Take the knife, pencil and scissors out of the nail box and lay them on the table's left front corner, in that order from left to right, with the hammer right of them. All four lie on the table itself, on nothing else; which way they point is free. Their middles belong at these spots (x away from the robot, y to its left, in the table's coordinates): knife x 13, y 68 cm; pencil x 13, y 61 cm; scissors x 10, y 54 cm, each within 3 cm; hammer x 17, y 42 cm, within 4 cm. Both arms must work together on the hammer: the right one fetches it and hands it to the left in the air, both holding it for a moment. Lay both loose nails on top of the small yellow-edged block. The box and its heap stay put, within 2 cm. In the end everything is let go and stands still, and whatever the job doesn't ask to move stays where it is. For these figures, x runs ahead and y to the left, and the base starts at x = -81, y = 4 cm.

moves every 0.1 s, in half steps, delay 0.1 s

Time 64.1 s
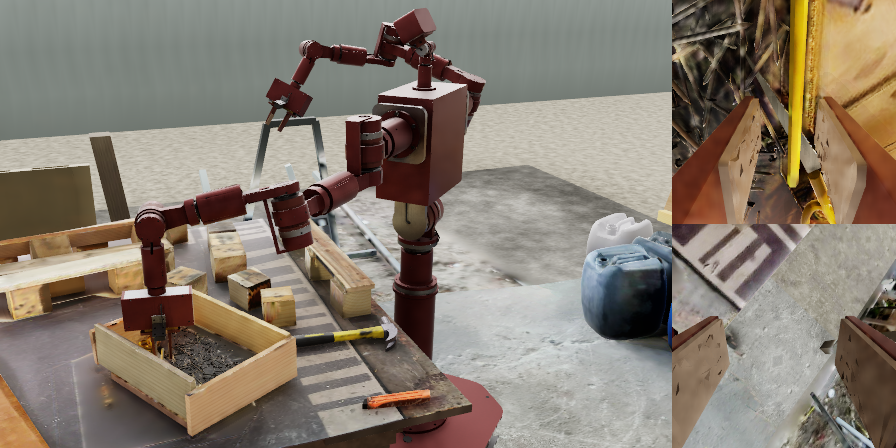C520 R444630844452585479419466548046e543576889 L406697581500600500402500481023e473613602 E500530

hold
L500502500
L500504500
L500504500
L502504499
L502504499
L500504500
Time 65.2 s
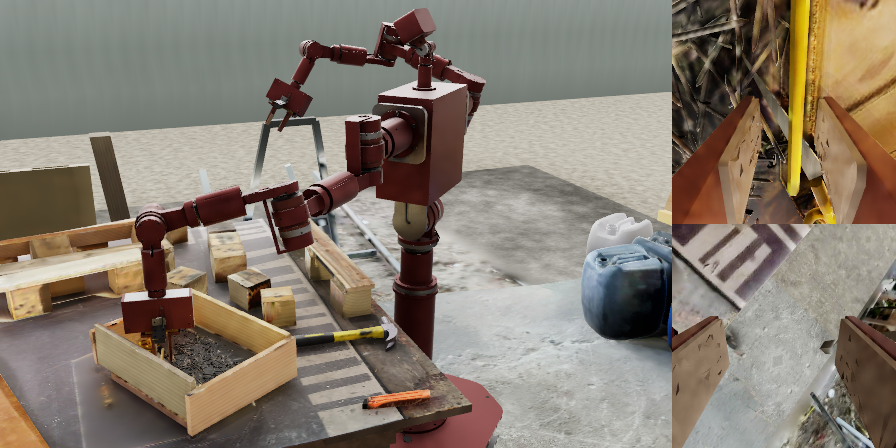C520 R444630844452585479419466548046e543576889 L406699581500600500402501481023e473613602 E500530

L502504499
L501504497
L499504498
L500504500
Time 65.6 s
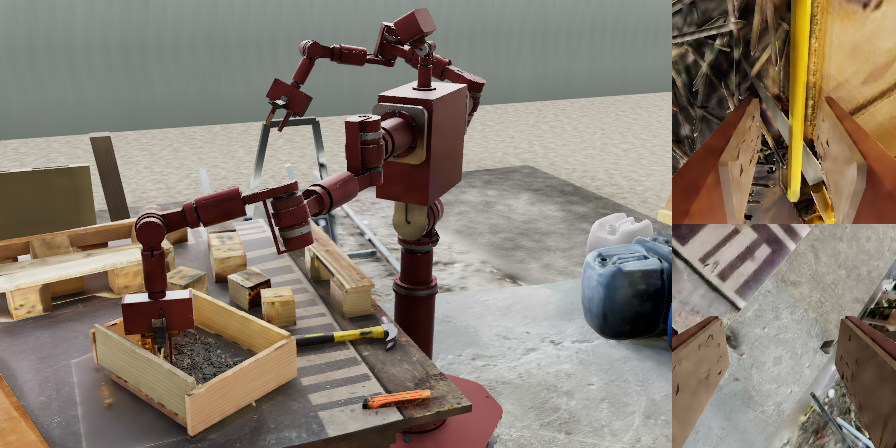C520 R444630844452585479419466548046e543576889 L406700581501600500402501481023e472613603 E500530

L500500500
L500500500
L502500499
L502498499
L500498500
L500498500500500500495
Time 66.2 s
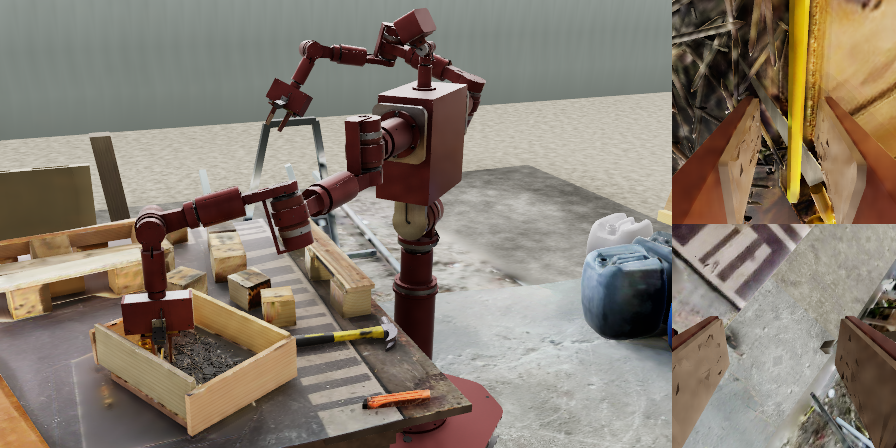C520 R444630844452585479419466548046e543576889 L406700581501600500402501481023e472613603 E500530

L500498500500500500495
L500500500500500500480
L500500500500500500481
hold
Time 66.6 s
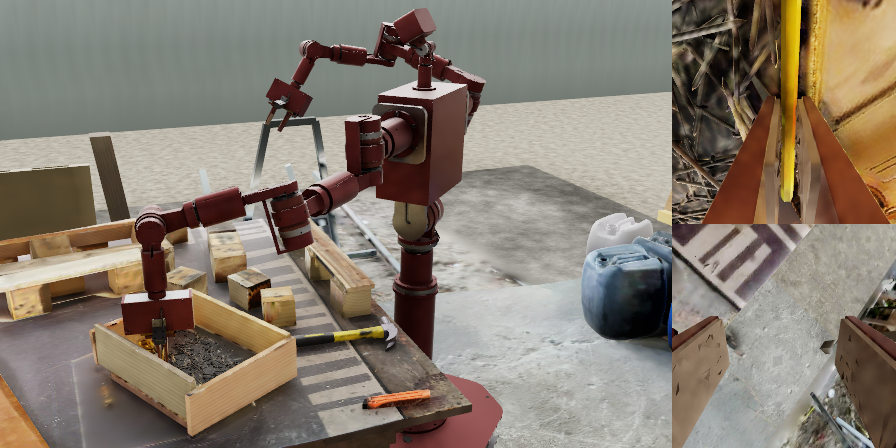C520 R444630844452585479419466548046e543576889 L406700581501600500402501481005e472613603 E500530

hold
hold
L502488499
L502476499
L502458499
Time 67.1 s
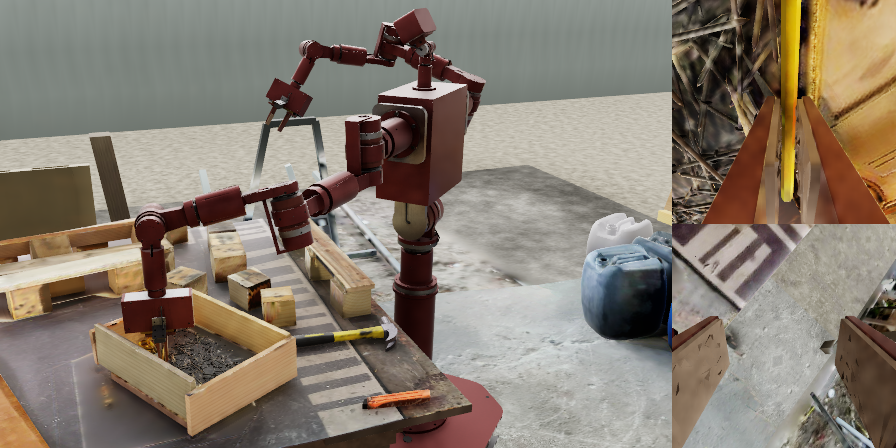C520 R444630844452585479419466548046e543576889 L406697581501600500402501481005e473613602 E500530

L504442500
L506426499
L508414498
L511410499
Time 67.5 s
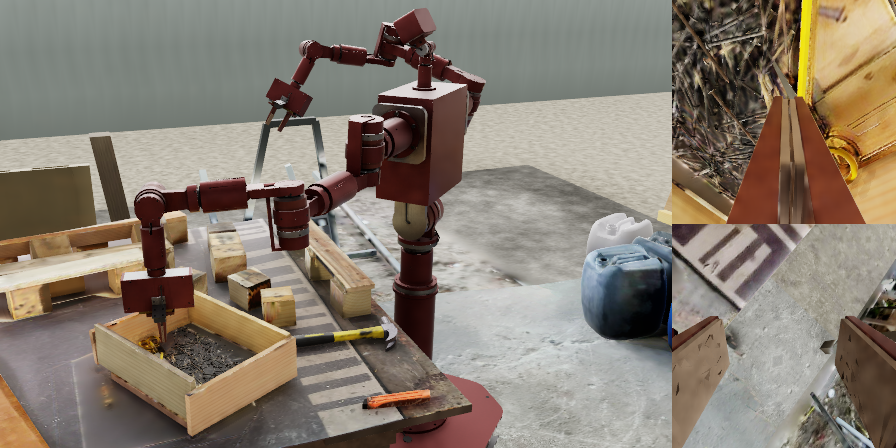C520 R444630844452585479419466548046e543576889 L408682581501600500402501481000e475613601 E500530

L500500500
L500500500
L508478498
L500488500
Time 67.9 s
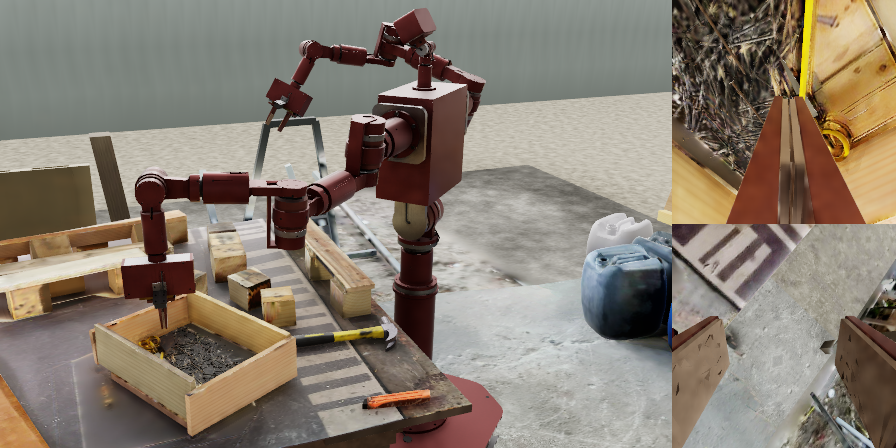C520 R444630844452585479419466548046e543576889 L408677581501600500402501481000e476613601 E500530

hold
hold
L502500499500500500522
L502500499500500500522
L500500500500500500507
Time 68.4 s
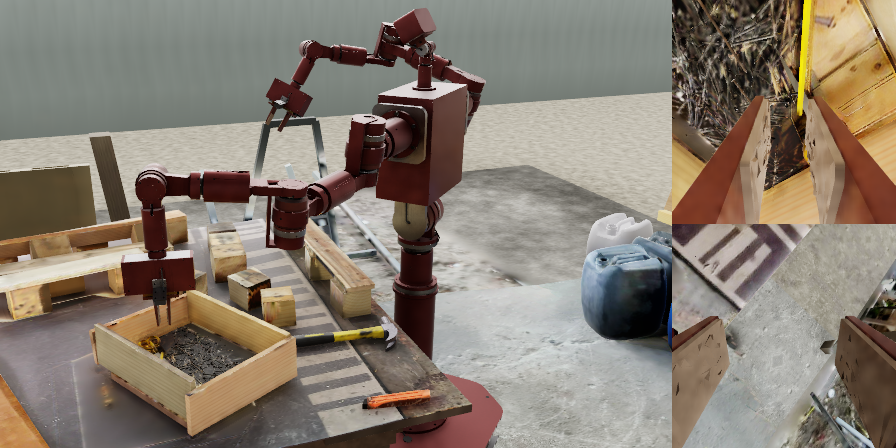C520 R444630844452585479419466548046e543576889 L409677581501600500402501481022e476613601 E500530

hold
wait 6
L493524504e495500503
L481582508500504500500e488500507
L483622507e482504509
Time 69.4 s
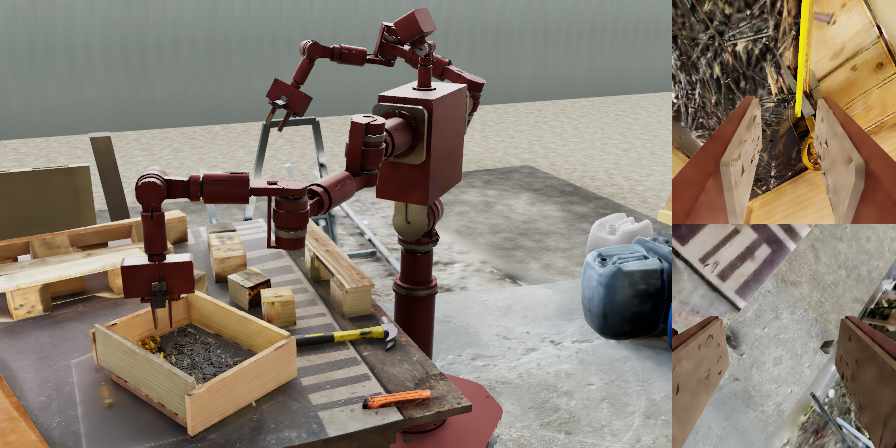C520 R444630844452585478419466548046e543576889 L407685582500600500402500482022e475613601 E500530

L496602502497502499500e488504507
L504546498e496502502
L502510499
hold
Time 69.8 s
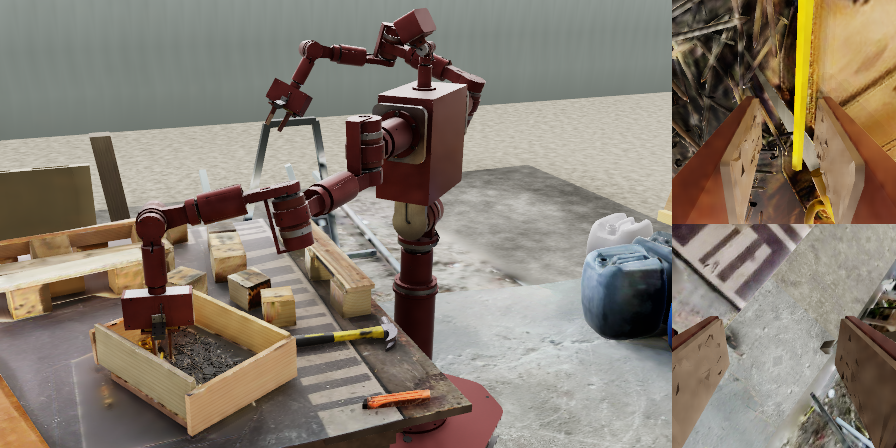C520 R444630844452585478419466548046e543576889 L406698582501600499401500483022e473613602 E500530

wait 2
L500502500
L498504501
L497504499
L497504499
hold
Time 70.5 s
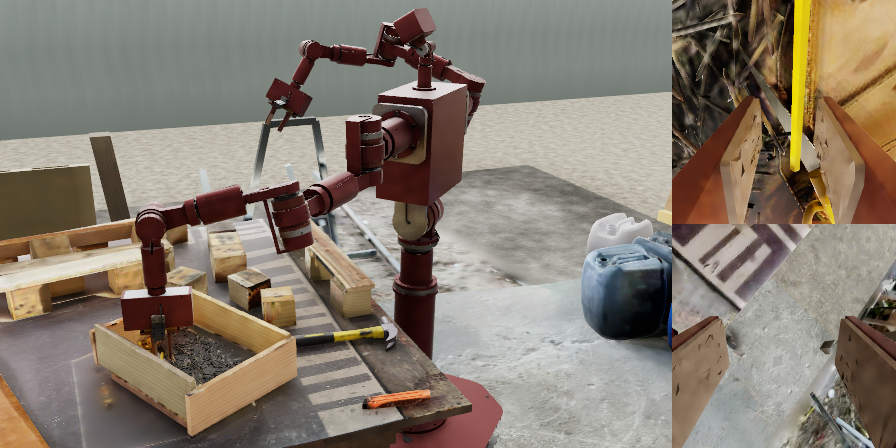C520 R444630844452585478419466548046e543576889 L406698582500600499401500483022e473613602 E500530

L500504500
L500504500
L500504500
hold
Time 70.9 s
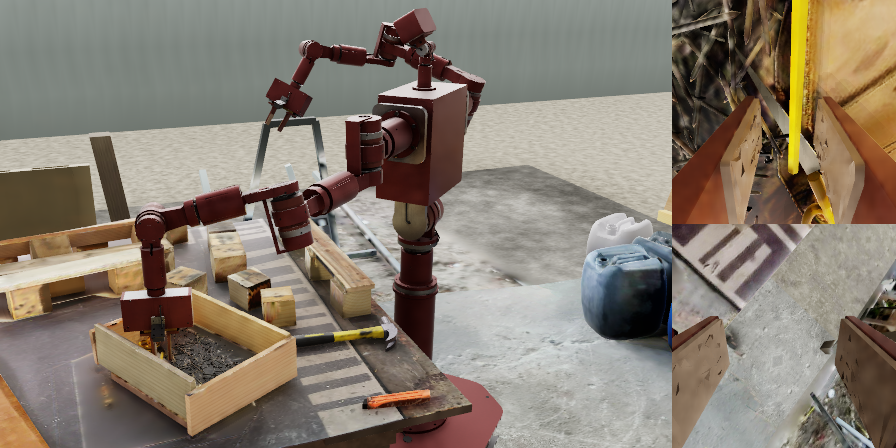C520 R444630844452585478419466548046e543576889 L406699582500600499401500483022e473613602 E500530

L500504500
L500504500
L500504500
L500504500
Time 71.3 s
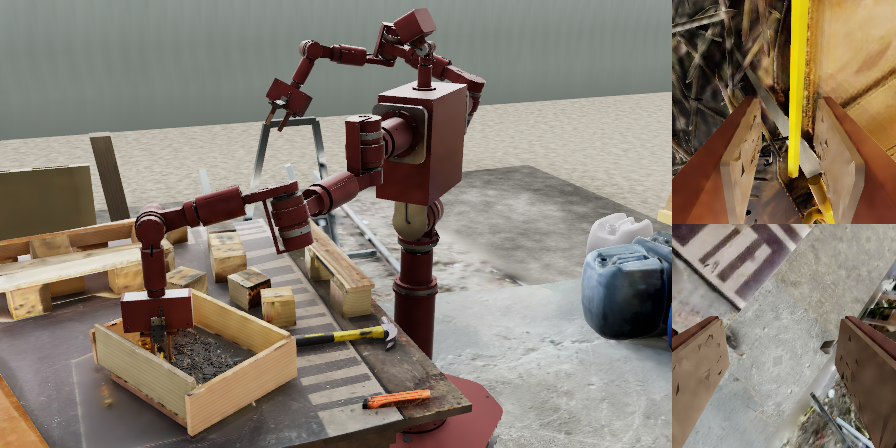C520 R444630844452585478419466548046e543576889 L406699582500600499401500483022e472613603 E500530

L500504500
L500504500
L500500500
hold
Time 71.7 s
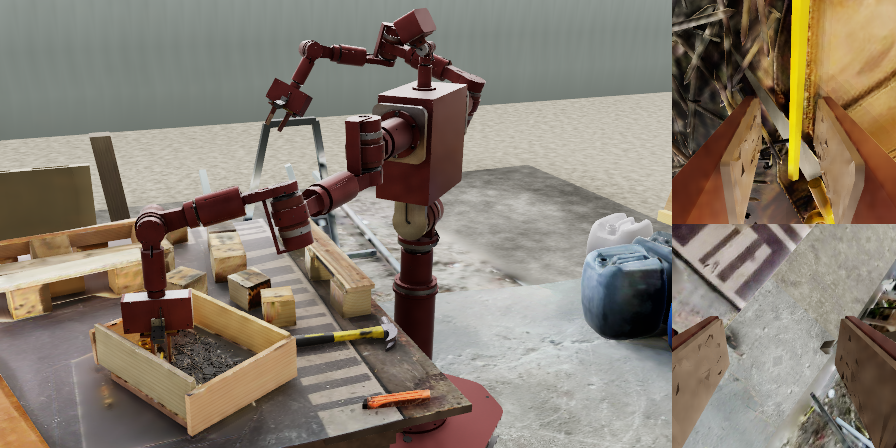C520 R444630844452585478419466548046e543576889 L406700582500600499401500483022e472613603 E500530

hold
L500498500
L502496499
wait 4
L500494500
L500488500
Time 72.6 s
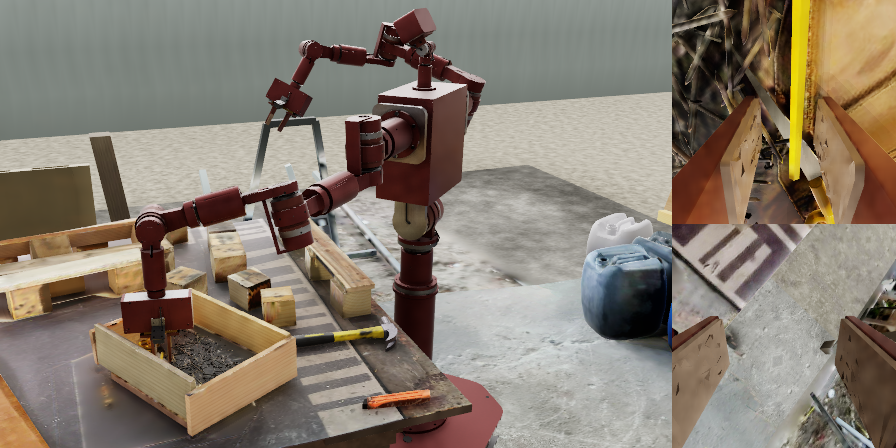C520 R444630844452585478419466548046e543576889 L406699582501600499401500483022e473613602 E500530

L499492503497500504478
L497498504496500509478
L498500501494500510500
L498500501494502510500
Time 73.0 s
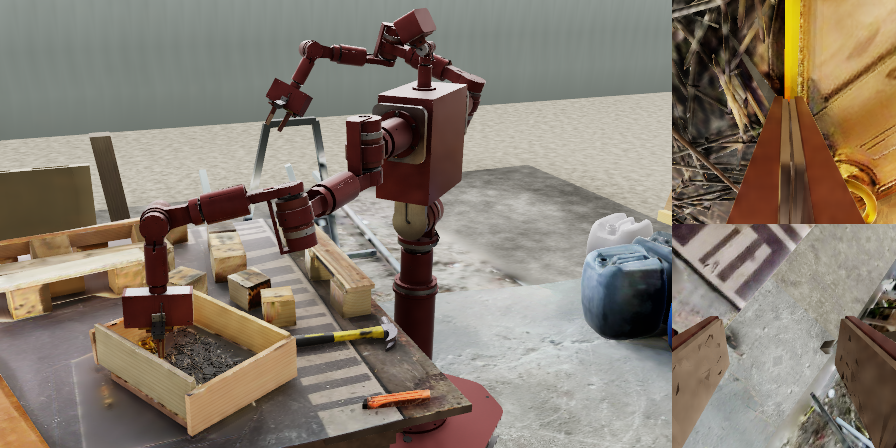C520 R444630844452585478419466548046e543576889 L405698583496600497402495483000e476613600 E500530

L496500502494502510500
L498500501497500506500
L500500500497500506500
L498500501496500509500
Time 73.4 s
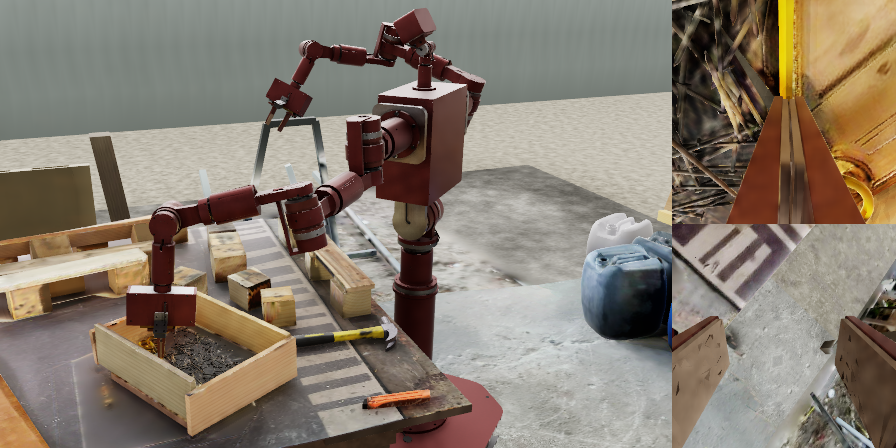C520 R444630844452585479419466548046e543576889 L404698584489599493402488484000e481613598 E500530

hold
hold
hold
hold
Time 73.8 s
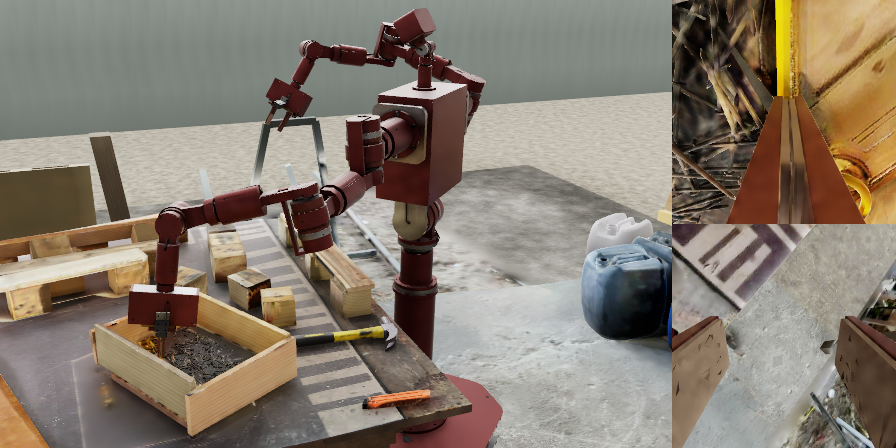C520 R444630844452585478419466548046e543576889 L404698584487599492402486485000e483612597 E500530

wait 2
L500502500
L500504500
L502504499
L500504500
L500504500
hold
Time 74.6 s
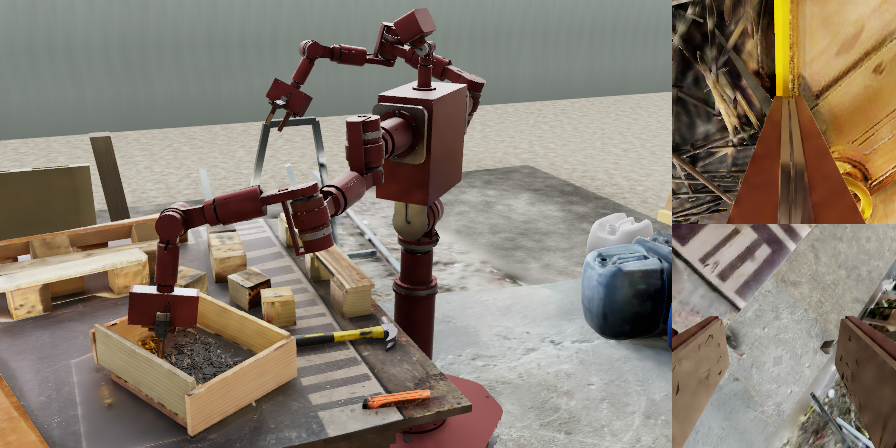C520 R444630844452585478419466548046e543576889 L404699583487599492402486485000e483612597 E500530

L501504502
L500504500
L500504500
L500504500
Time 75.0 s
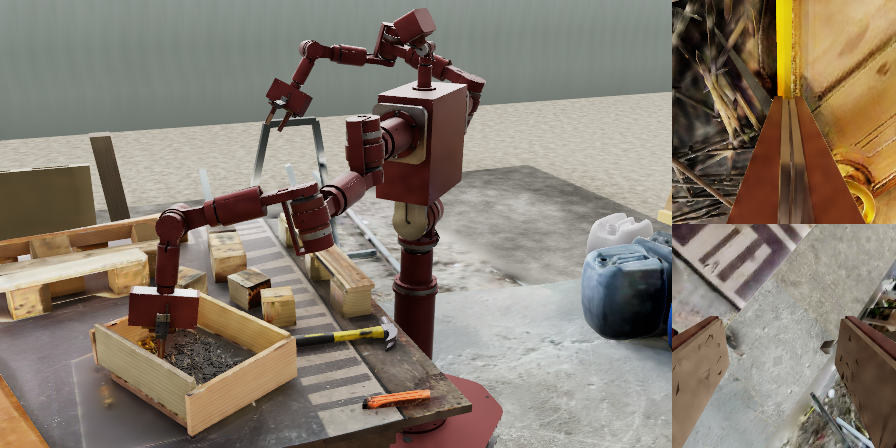C520 R444630844452585478419466548046e543576889 L404699583487599492402486485000e483612597 E500530

L500504500
L500500500
hold
hold
L501498502
L501496502
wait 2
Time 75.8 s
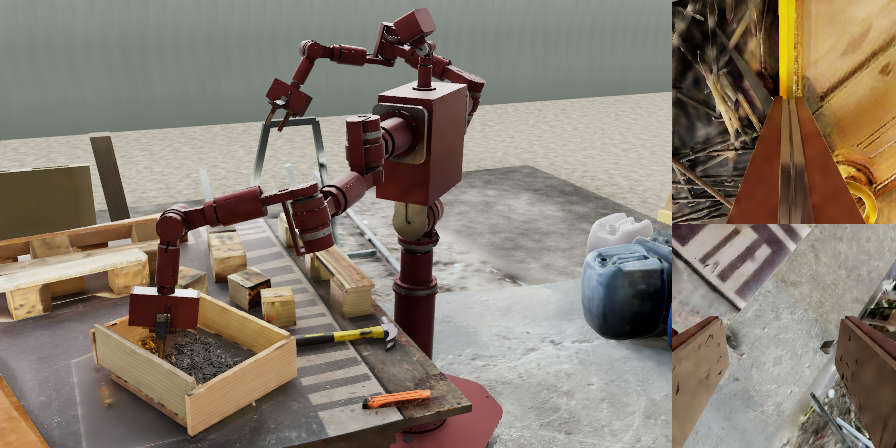C520 R444630844452585478419466548046e543576889 L404699583487599492402486485000e483612597 E500530

hold
hold
L500502500
L500502500
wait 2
L497506499
L496506497
L495502498
L489508501e488502507
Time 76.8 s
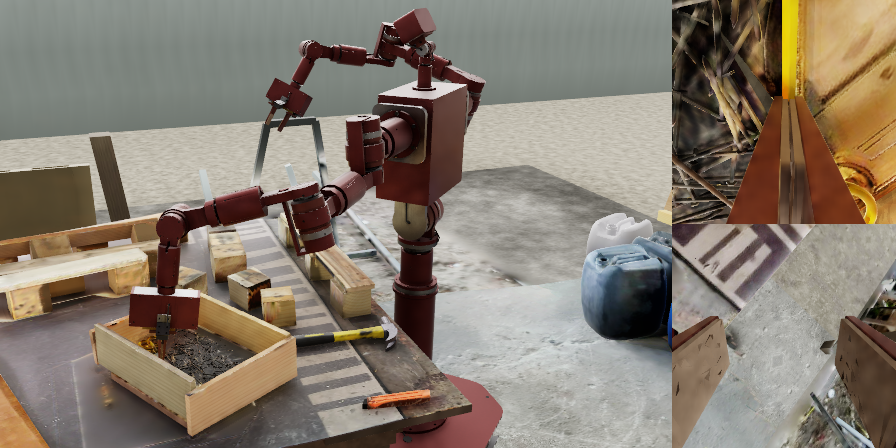C520 R444630844452585478419466548046e543576889 L405699582487599492402486484000e484612597 E500530

L493504499
L488508504e488502507
L495502503
L484510513e483502507
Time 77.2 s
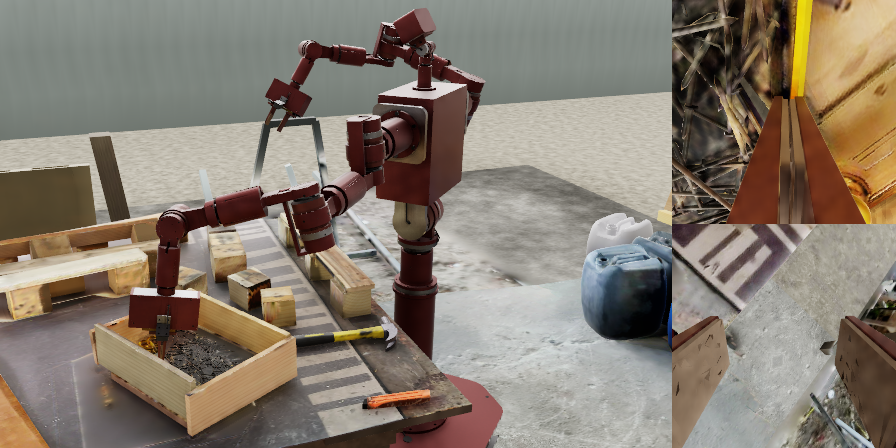C520 R444630843452585478419466547046e542576889 L405699581487599491403486483000e484613597 E500530

L490502503
L482510516e483502507
L492502506
L491504509
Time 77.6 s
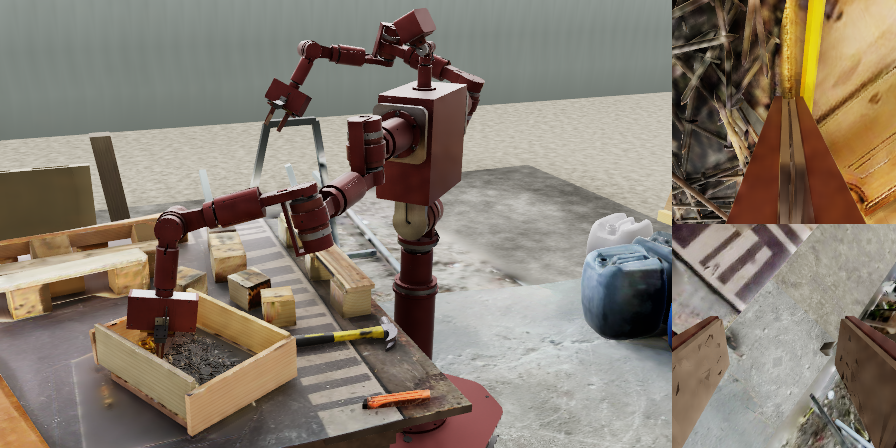C520 R443630843452585478419466547046e542576889 L404699580487599491402486483000e483613597 E500530

L494504505
L484510517e486502507
L491502505
L486508516e486502507
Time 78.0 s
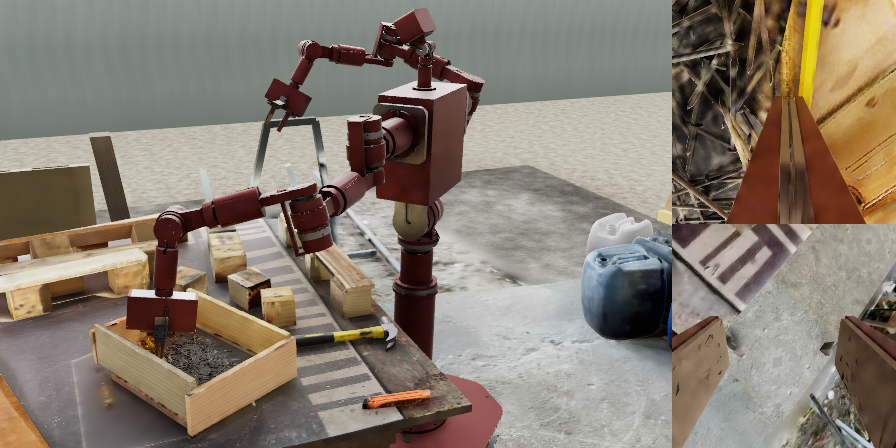C520 R443630843452585478418466547046e542576889 L404699579487599491403486483000e482613597 E500530

L492504506
L483508520e486502507
L491500509
L482508525503506501500e486502507
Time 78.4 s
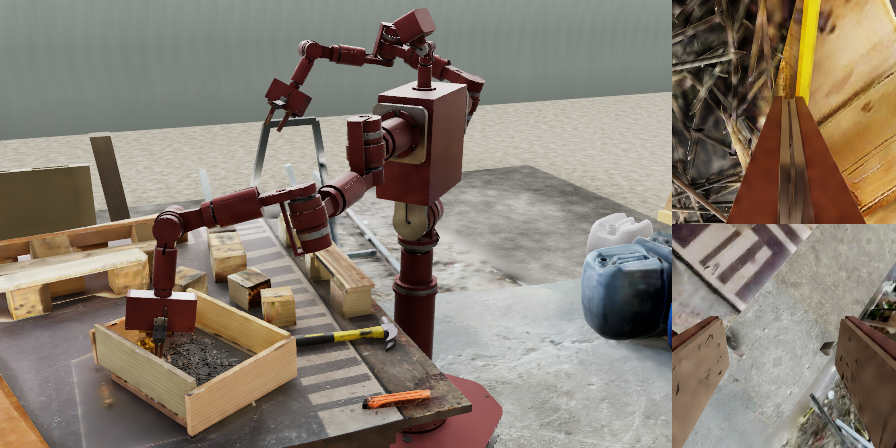C520 R443630843452585478419466547046e542576889 L403699579487599491403486482000e482613597 E500530

L492506511
L498502501
L499500503
L500500500
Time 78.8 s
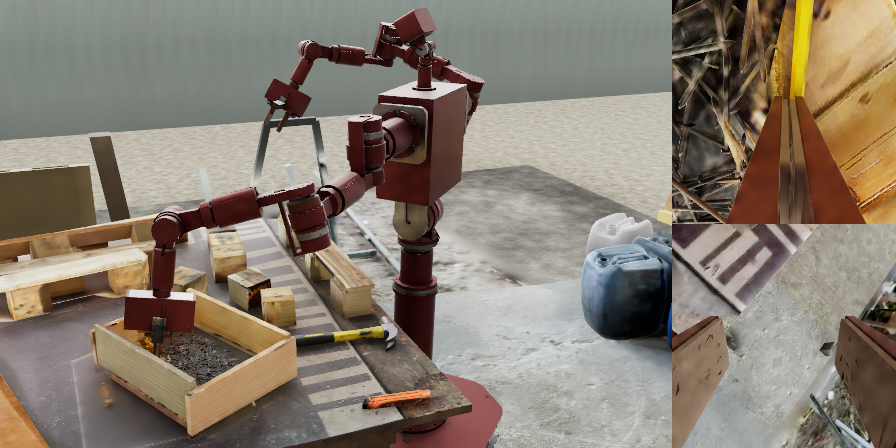C520 R443630843452585478418466547046e542576889 L403699580487599492403485483000e481613598 E500530

hold
L499498503
L499496503
hold
hold
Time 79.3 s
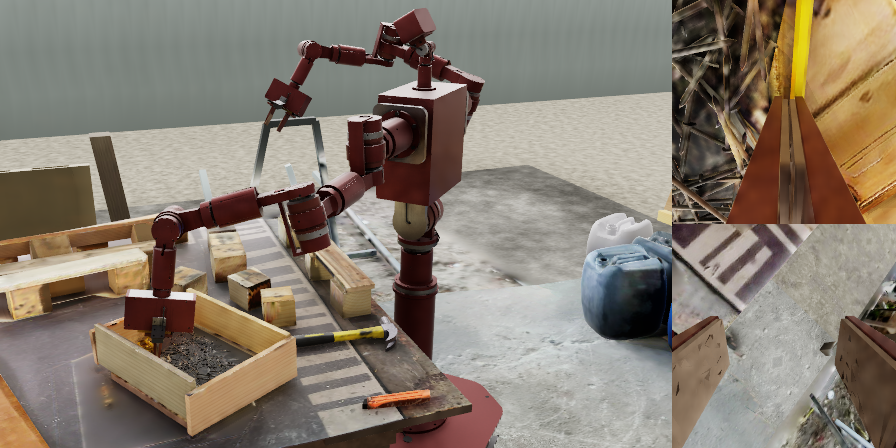C520 R443630843452585478419466547046e542576889 L403699580487599492402486484000e481613598 E500530

hold
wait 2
L498500501500500500514
L498500501500500500508
hold
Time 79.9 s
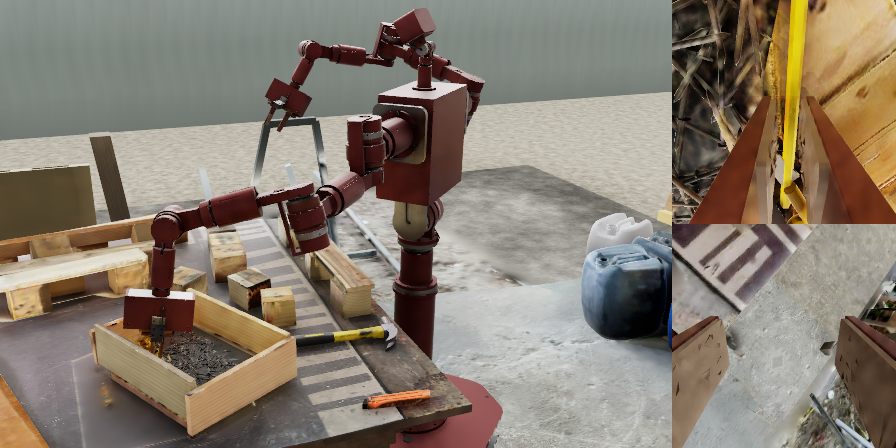C520 R443630843452585478419466547046e542576889 L402699580487599492402485484009e481613598 E500530

hold
hold
hold
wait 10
L500500500500500500509
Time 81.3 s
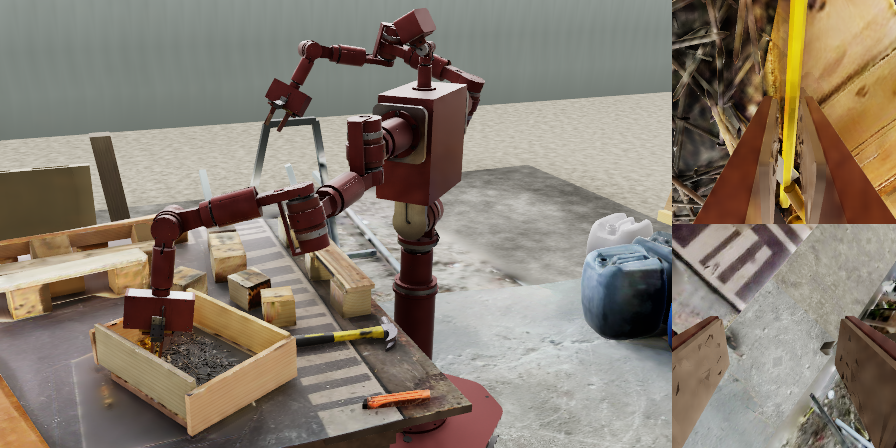C520 R443630843452585478419466547046e542576889 L402699580487599492402485484007e481613598 E500530

L500500500500500500509
hold
hold
hold
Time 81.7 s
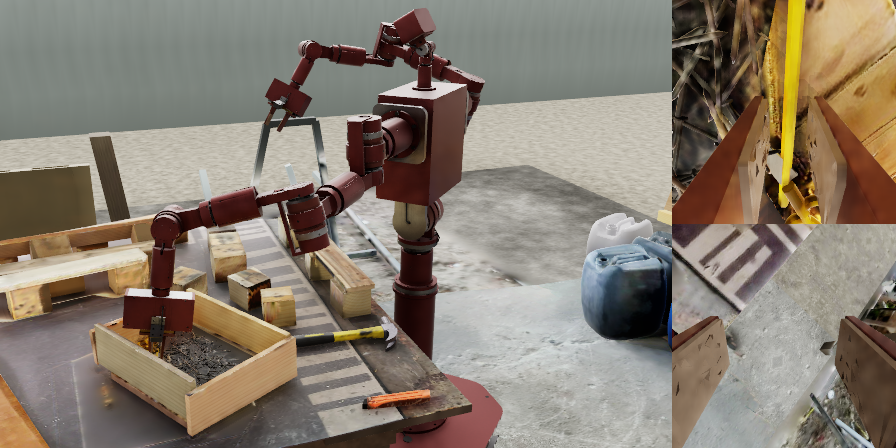C520 R443630843452585478419466547046e542576889 L402699580486599492402485484015e481613598 E500530

hold
L499500503500500500508
L499500503500500500508
hold
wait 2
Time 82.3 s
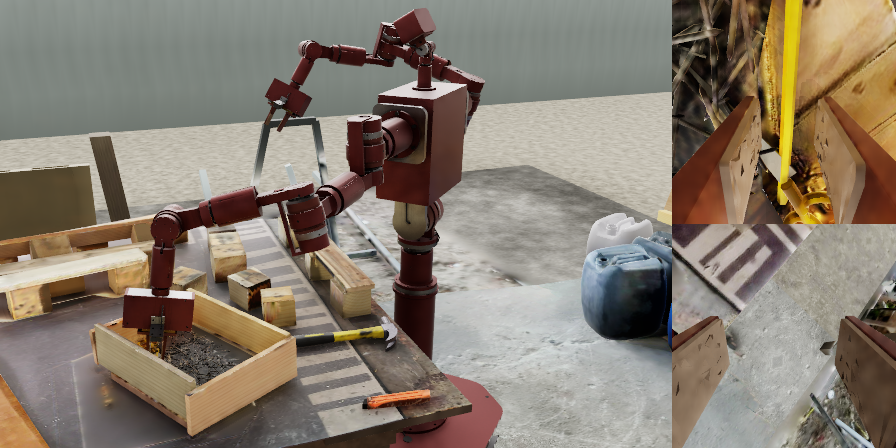C520 R443630843452585478419466547046e542576889 L402699581486599492402485484023e481613598 E500530

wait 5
L500500500500500500508
L500500500500500500508
hold
hold
hold
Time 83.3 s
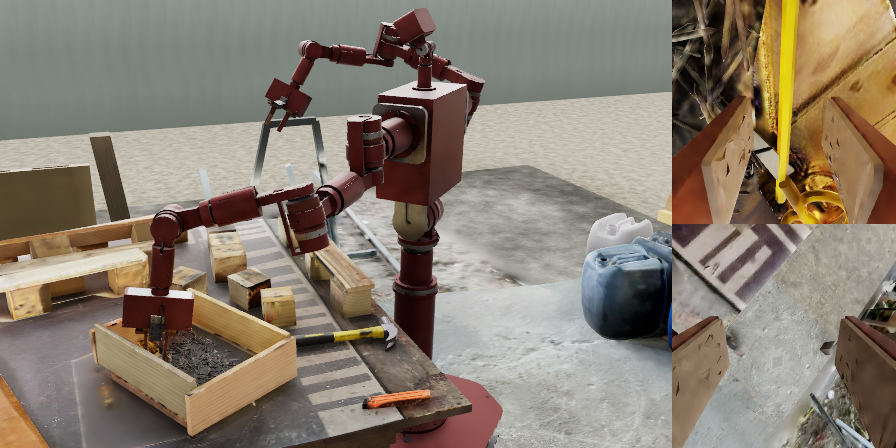C520 R444630843452585478419466547046e543576889 L402699581486599492402485484030e481613598 E500530

hold
L500502500500500500509
L500502500500500500509
hold
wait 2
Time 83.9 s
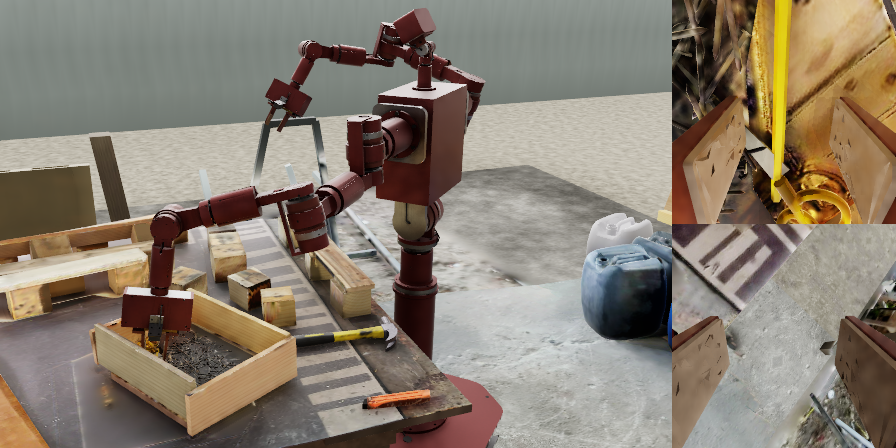C520 R444630843452585478419466547046e543576889 L401698581485599492403484484037e481613598 E500530

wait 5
L503500501
L504500500
L504502500
L504502500
L506502499
L504502500
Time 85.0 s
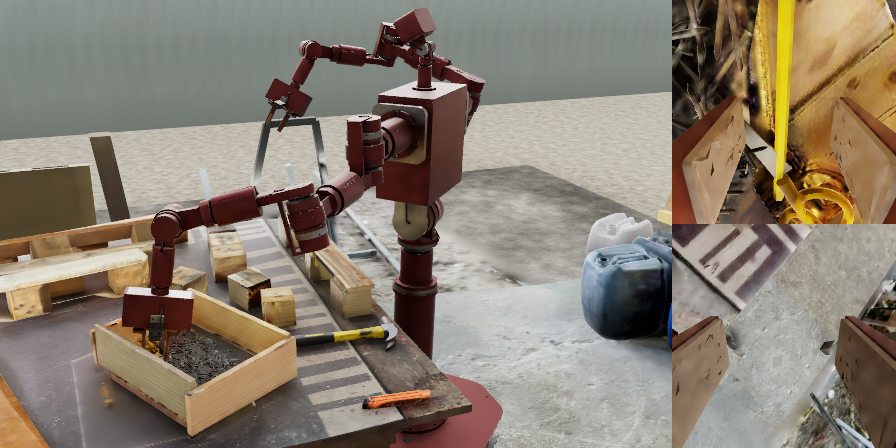C520 R444630843452585478419466548046e543576889 L401698581485599492402484485037e481613598 E500530

L504502500
L506502499
L507502501
L506500499
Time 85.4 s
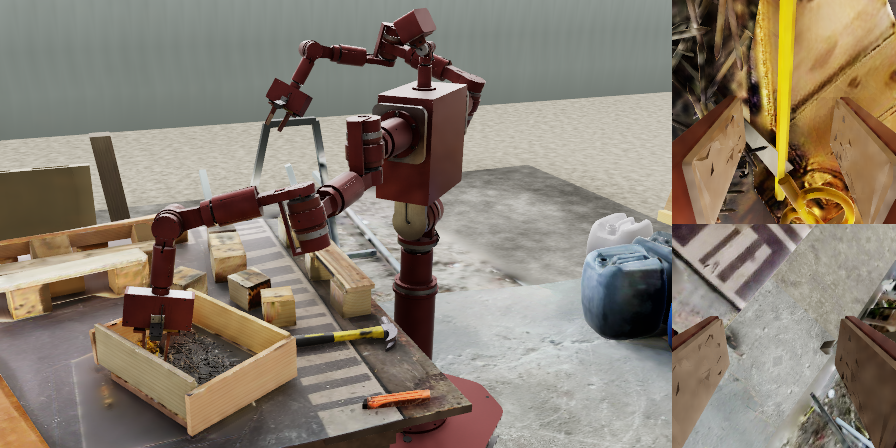C520 R444630844452585478419466548046e543576889 L402698581485599492402484485037e482613598 E500530

L506502499
L504502500
L504502500
L504502500
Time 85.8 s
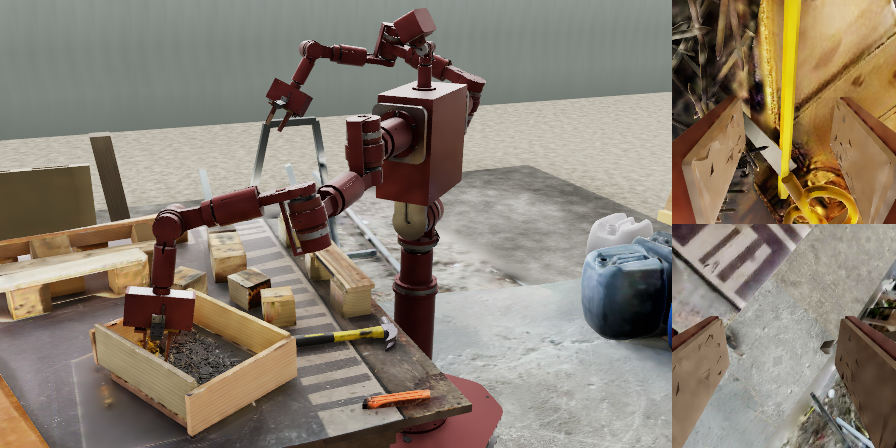C520 R444630844452585478419466548046e543576889 L402698581485599492402484485037e482613597 E500530

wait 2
L505502497
L507502496
L505500497
L505500497
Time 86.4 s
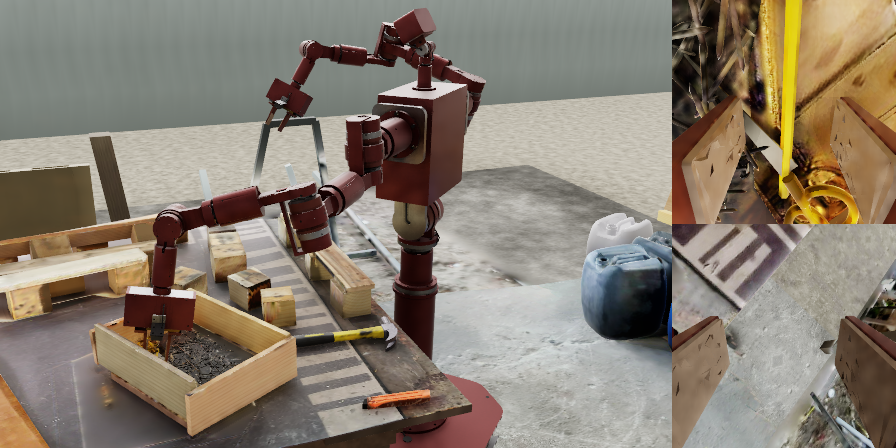C520 R444630844452585479419466548046e544576889 L402698581485599492402484485037e482613597 E500530

L507502496
L506502494
L506502494
L506502494
L506502494
L508500494
L508500494
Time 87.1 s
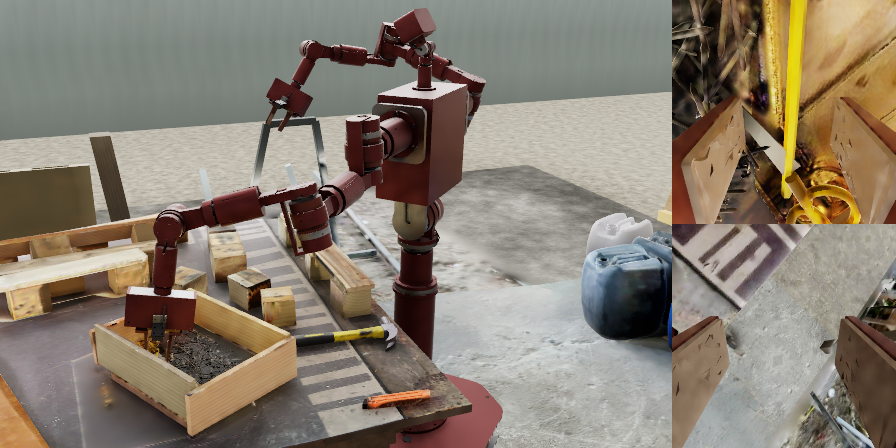C520 R444630844452585479419466548046e544576889 L403699581485599493403484484037e483613597 E500530

L508502494
L508502494
L508502494
L508502494
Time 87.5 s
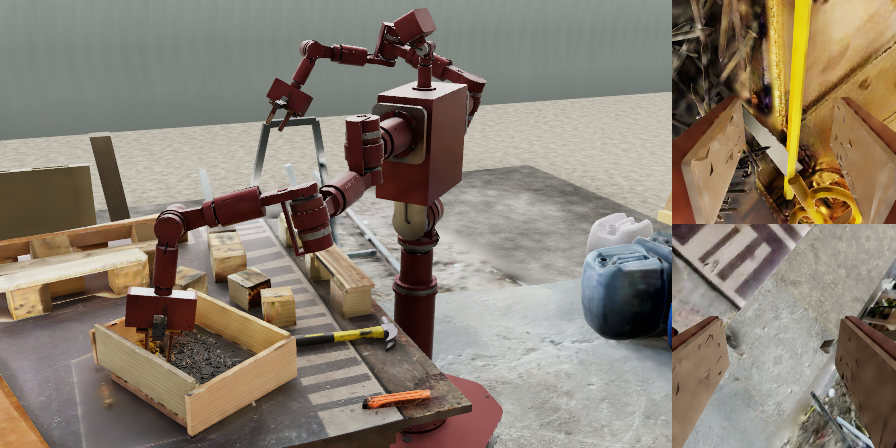C520 R444630844452585479419466548046e544576889 L403699581485599493403484484038e483613597 E500530

L508502493
L507502496
L507500496
L508500493
L506502494
L504502495
L504502495
L506502494
L508500493
L508502493
L508502493
L510502493
L508498493
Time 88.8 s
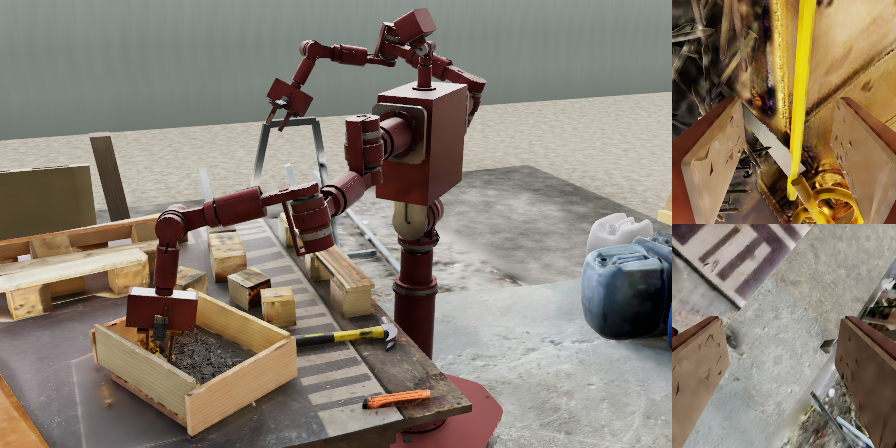C520 R445630844452585479419466548046e544576889 L403698581485599493403484484038e484612597 E500530

L506494494
L508496493
L504496495
L498498501498500496474
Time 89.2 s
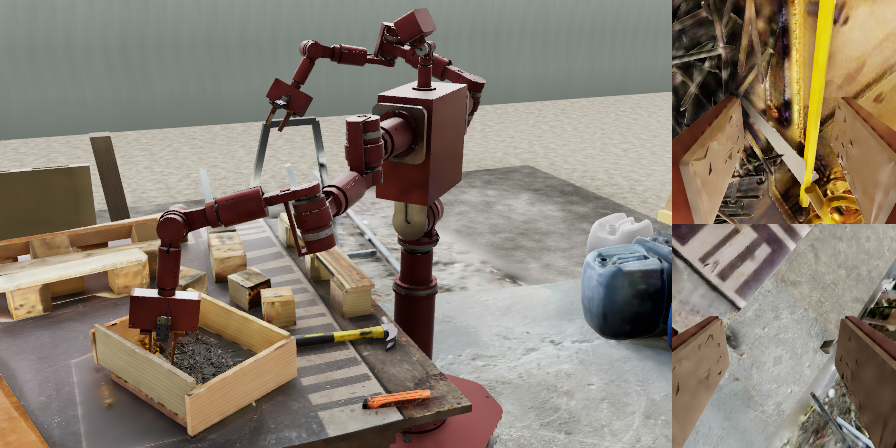C520 R444630844452585479419466548046e543576889 L406698579487599493402486485038e484613597 E500530

L493500504496500493474
L491500505494502494491
L492500506495502496500
L494500506497500495500
